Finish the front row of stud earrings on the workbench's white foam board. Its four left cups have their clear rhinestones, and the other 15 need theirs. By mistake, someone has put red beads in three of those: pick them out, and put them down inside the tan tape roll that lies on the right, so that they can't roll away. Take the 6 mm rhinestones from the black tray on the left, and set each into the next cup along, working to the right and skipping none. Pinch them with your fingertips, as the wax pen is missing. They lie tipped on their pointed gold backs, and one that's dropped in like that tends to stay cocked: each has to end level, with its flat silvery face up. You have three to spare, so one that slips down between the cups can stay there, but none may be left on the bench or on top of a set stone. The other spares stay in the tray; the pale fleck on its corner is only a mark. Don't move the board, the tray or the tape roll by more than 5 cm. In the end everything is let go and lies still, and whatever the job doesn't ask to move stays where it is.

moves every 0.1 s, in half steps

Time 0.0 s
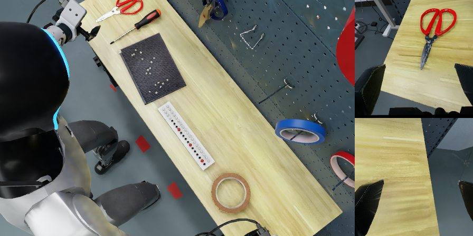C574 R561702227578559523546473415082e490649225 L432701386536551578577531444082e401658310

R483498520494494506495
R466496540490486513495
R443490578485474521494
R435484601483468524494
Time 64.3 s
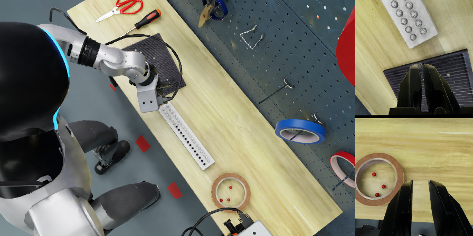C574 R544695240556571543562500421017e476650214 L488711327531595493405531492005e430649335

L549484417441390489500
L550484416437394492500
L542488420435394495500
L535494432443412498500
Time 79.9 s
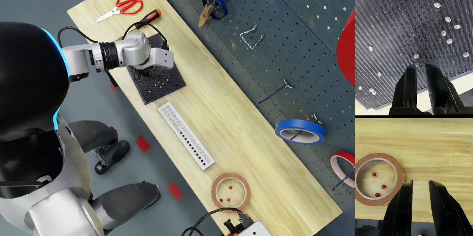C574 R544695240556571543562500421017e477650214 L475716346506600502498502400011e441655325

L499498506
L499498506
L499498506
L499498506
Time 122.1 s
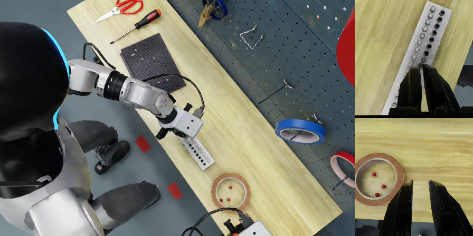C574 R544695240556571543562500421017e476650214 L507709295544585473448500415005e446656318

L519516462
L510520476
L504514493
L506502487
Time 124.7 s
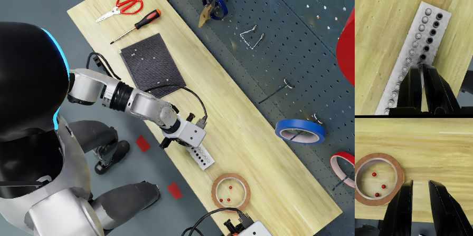C574 R544695240556571543562500421017e476650214 L508715291544585473448500415005e449657313

hold
hold
L500500500500500500514
L500500500500500500506
hold
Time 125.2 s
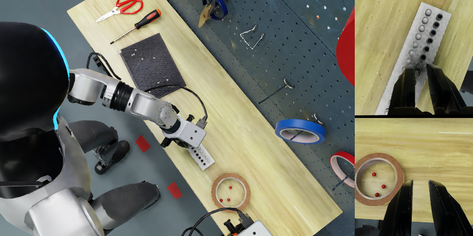C574 R544695240556571543562500421017e476650214 L508715291544585473448500415013e449657313

hold
hold
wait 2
L500486500
L500472500
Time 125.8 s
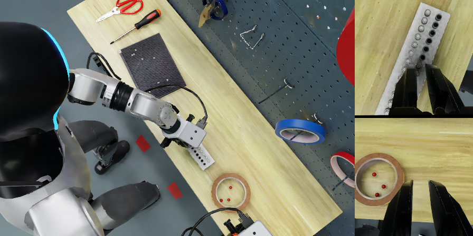C574 R544695240556571543562500421017e476650214 L508714291544585473448500415011e449657313

L486466519496484510500
L473470540490466520500
L453482565483440534500
L439492580481424542500
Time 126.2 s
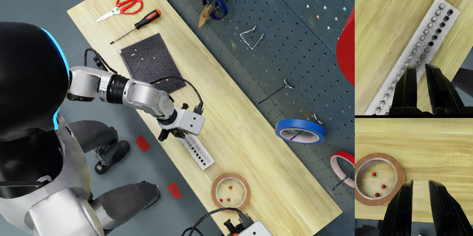C574 R544695240556571543562500421017e476650214 L504709298539590479469491405011e447657315

L431498594481414547500
L428496590482412545500
L427498591487410544500
L424500592490408543500
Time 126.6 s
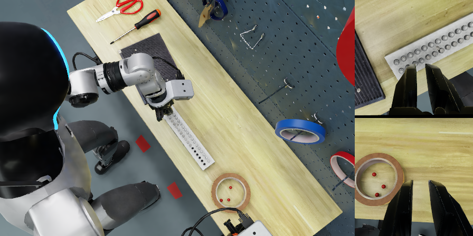C574 R544695240556571543562500421017e476650214 L492709316523597491527485405011e446658313

L425498580487408537500
L432494580492406532500
L442516572499420525500
L450540558499436521500
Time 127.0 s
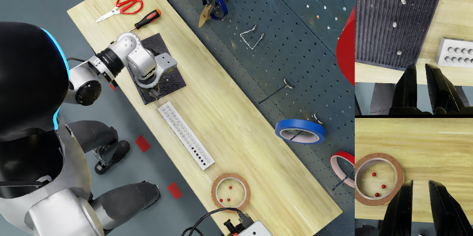C574 R544695240556571543562500421017e476650214 L482710327509599495570490429011e446658314

L470544538503464511500
L485538521505484508500
L495522504
L495510504e490498513
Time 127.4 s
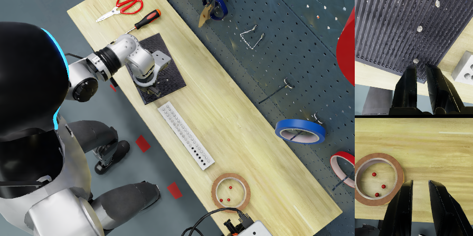C574 R544695240556571543562500421017e476650214 L478716331505600497581495441011e443659316

L495502504e490500513
hold
hold
L496500502
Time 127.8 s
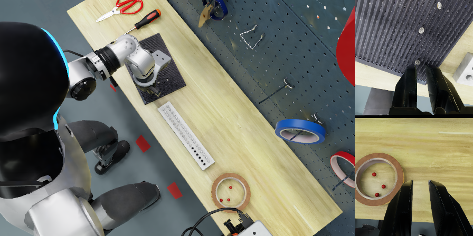C574 R544695240556571543562500421017e476650214 L478716332505600498581495441011e442658317

L496502502
hold
hold
hold
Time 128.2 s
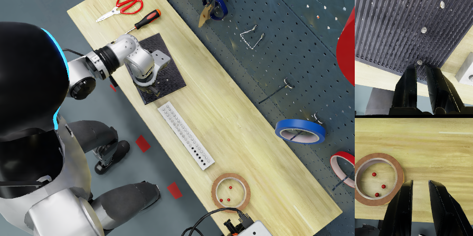C574 R544695240556571543562500421017e476650214 L478716332504600498580496441011e442658318

hold
hold
L500506500
L500512500
L499514502
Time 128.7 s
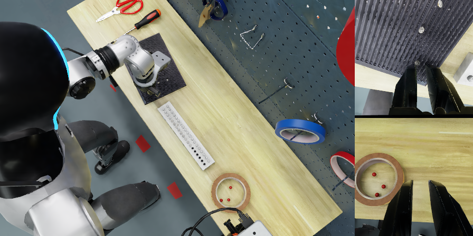C574 R544695240556571543562500421017e476650214 L478717331505600496581494441011e442658318

L498510503
L500504504
L500500504
L500498504
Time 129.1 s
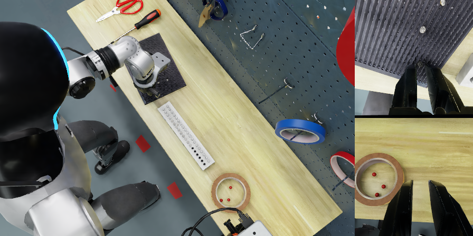C574 R544695240556571543562500421017e476650214 L478718331505600496581494441011e442658318

L500498504
L500500504
hold
hold
hold
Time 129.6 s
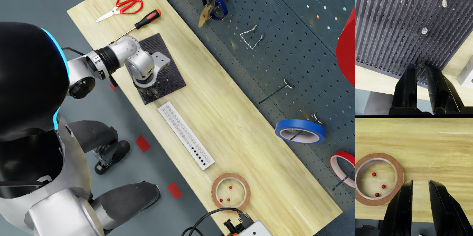C574 R544695240556571543562500421017e476650214 L478718332504600497580495441011e442658318

hold
L502498501500500500495
L502500501500500500495
L501500498498500499495
hold
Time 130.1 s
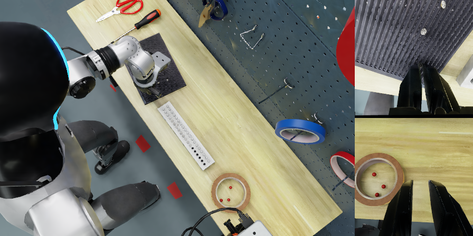C574 R544695240556571543562500421017e476650214 L478718332504600497580495441005e442658318

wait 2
L499500502500500500507
L499486502
L500472500
L517452480496518491500
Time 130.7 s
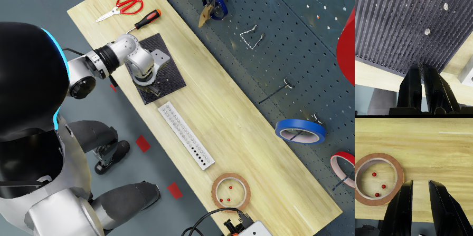C574 R544695240556571543562500421017e476650214 L477717333503600499580497441005e442658318

L532440456492536483500
L552456431490566470500
L565476413492584460500e491492525
L568494405500594455500
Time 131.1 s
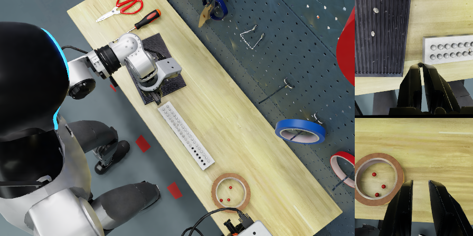C574 R544695240556571543562500421017e476650214 L485709324518598490556482419005e442658318

L571502389501596453500
L573502390506594448500
L571502396511592444500
L574500395516588439500
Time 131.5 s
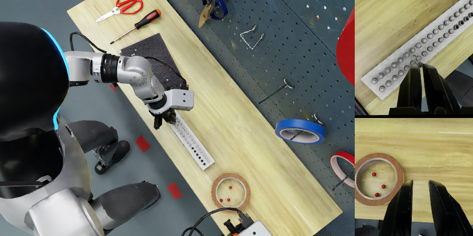C574 R544695240556571543562500421017e476650214 L499709304539589476490478403005e443655323

L573500397520586437500
L563500417520570444500
L555500430518556452500
L532510463511530471500
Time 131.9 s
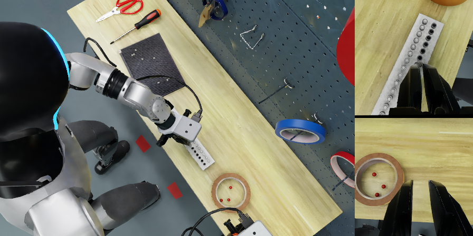C574 R544695240556571543562500421017e476650214 L508711290552578466449497414005e446655321

L520518487507512485500
L512512500
L508504498
L506496499
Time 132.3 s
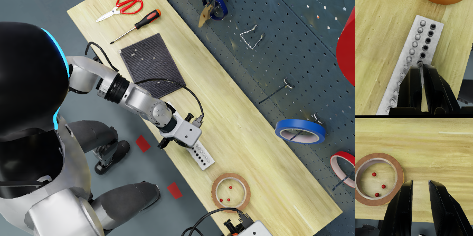C574 R544695240556571543562500421017e476650214 L509713289554577466446501416005e447655319

L507494497
L507494497
L508494498
L508494498
L504496500
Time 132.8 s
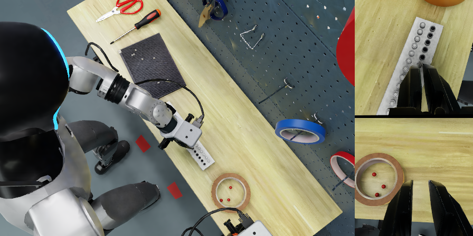C574 R544695240556571543562500421017e476650214 L510713289554577466446501416005e447655319

L503498499
hold
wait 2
L500506500
L502512501
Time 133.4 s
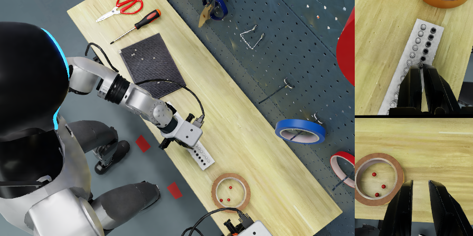C574 R544695240556571543562500421017e476650214 L510713289555576466446501416005e447655319

L502516501
L499512502
L497506501
L497502501
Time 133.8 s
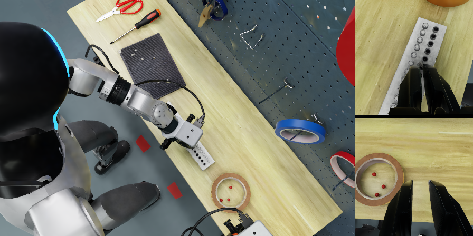C574 R544695240556571543562500421017e476650214 L511714289555576466446501416005e448655318

L497502501
L497504501
L497502501
hold
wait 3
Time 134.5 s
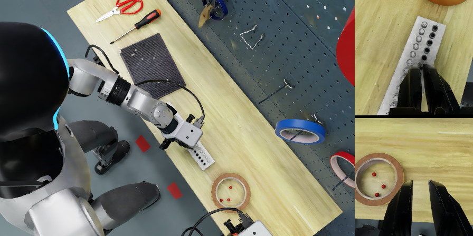C574 R544695240556571543562500421017e476650214 L510714289555576466446501416005e448655318

L500500500500500500514
L500500500500500500506
hold
hold
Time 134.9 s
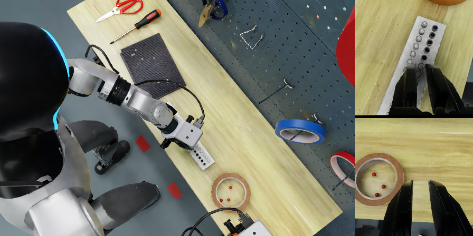C574 R544695240556571543562500421017e476650214 L510714289555576466446501416011e448655318

hold
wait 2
L500486500
L500472500
L488466523494486510500
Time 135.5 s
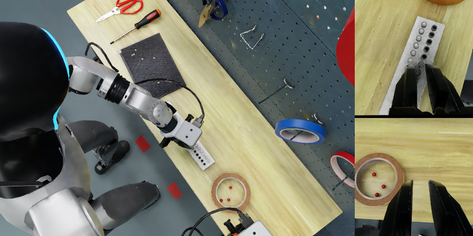C574 R544695240556571543562500421017e476650214 L510712290554577467446501416011e447655320

L475468548488470519500
L455478580483448532500
L440490604482432541500
L434492619483422543500
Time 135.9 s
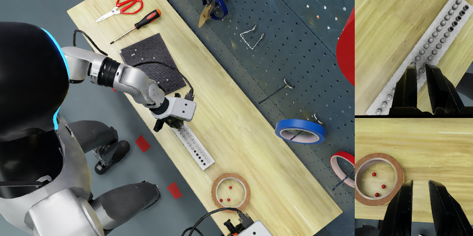C574 R544695240556571543562500421017e476650214 L501710306547585478477488404011e441655325

L432492622485418540500
L432490625488416535500
L431492627489414533500
L433492628492412528500
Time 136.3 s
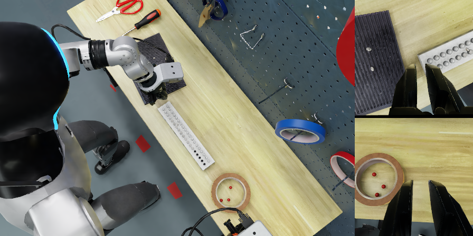C574 R544695240556571543562500421017e476650214 L490709325536593493523483404011e435655327

L429496630495410527500
L427498629498408522500
L427500626500408519500
L439518606503422511500
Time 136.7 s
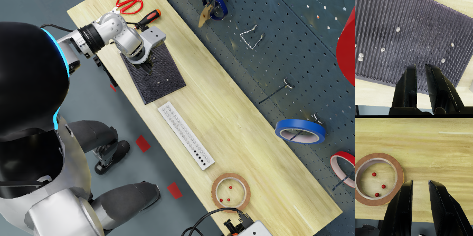C574 R544695240556571543562500421017e476650214 L478709348521597509571491430011e434655328

L450538584502436508500
L469542554504462505500
L484536530503482502500
L493520512
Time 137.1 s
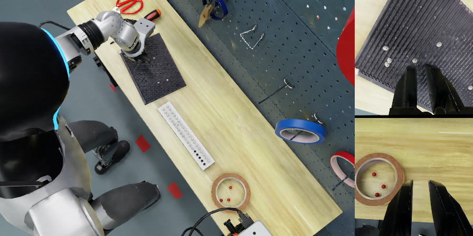C574 R544695240556571543562500421017e476650214 L472716358515598514588493453011e434653330

L495508509
L496502507
L497500505
L497500505
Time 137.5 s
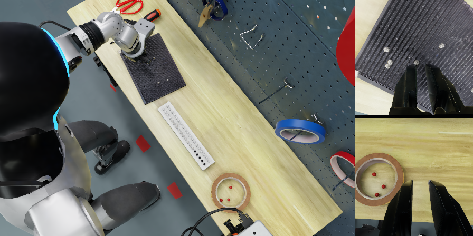C574 R544695240556571543562500421017e476650214 L472717358515598515588494453011e435653330

L497498505
L497498505
hold
hold
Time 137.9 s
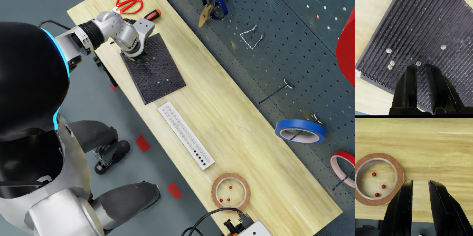C574 R544695240556571543562500421017e476650214 L472716359515598515588494453011e434653330

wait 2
L498506499
L497512501
L496514502
L497510501
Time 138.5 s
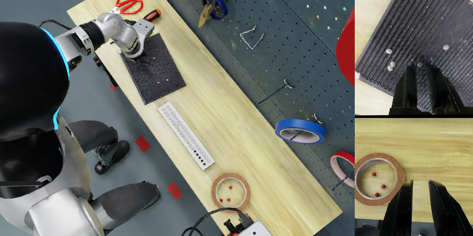C574 R544695240556571543562500421017e476650214 L471718359515598515588494453011e435653330

L499504502
hold
hold
hold
L500502500502500501495
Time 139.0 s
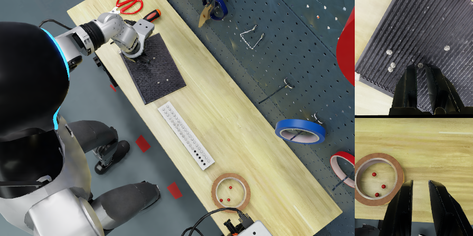C574 R544695240556571543562500421017e476650214 L471718359514598516588495453009e435653330

L500502500500500500495
L500500500500500500495
L499502497
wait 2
L499500497499500502507
L499486497
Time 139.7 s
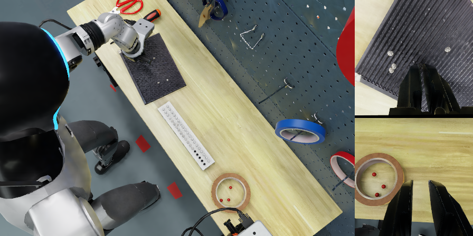C574 R544695240556571543562500421017e476650214 L471718359514598516588496453005e435653330

L499472497
L518452471496518495500
L537438448493536489500
L558452406491562480500
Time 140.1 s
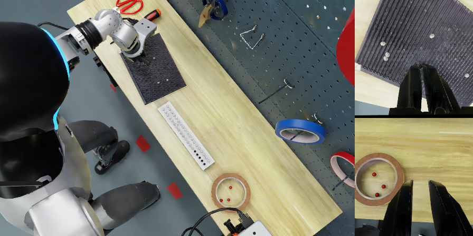C574 R544695240556571543562500421017e476650214 L473711354517598512581493441005e433654329

L573474381490580475500
L579490363491590469500
L576496361495592466500
L572500364501590461500
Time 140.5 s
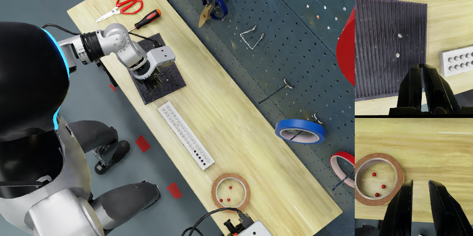C574 R544695240556571543562500421017e476650214 L487709330537593491538477411005e433655328

L574500365504588455500
L578498365508584449500
L578496365511582444500
L579496361514578438500
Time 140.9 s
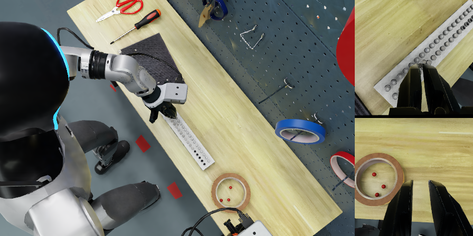C574 R544695240556571543562500421017e476650214 L498709310552582474489476404005e434656326

L581496362517576438500
L566500386517562445500
L551504409518548455500
L528514454512526472500
